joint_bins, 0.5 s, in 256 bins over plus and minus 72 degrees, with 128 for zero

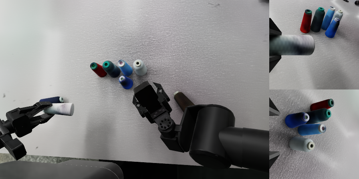R joints 133 -101 -71 -146 -58 6 -45, 233 -135 122, 61 40 -69, 55 -84 0, 66. L joints 78 40 30 -143 -40 -17 -28, 168 226 137, 47 -51 -72, -75 19 -63, 37. Camera 150 -199 698, 16 17 -97, 1 -98 -17

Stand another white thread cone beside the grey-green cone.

116 136 120 123 100 151 133 162 116 138 114 121 96 130 127 0
